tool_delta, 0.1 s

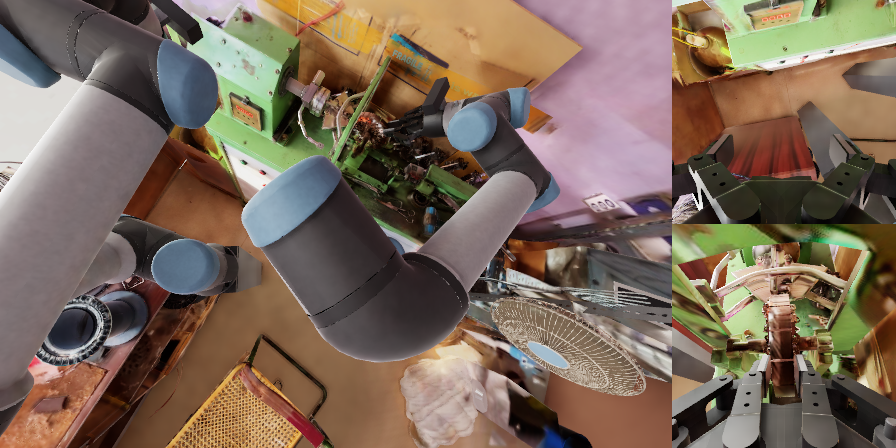R 280 582 403, -55 79 27, 49 4 87, 22. L -224 510 355, 1 100 2, 79 0 -61, 85. Camera 828, 20 96 21, 98 -20 0

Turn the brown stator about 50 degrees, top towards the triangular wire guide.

R510499500498487501499
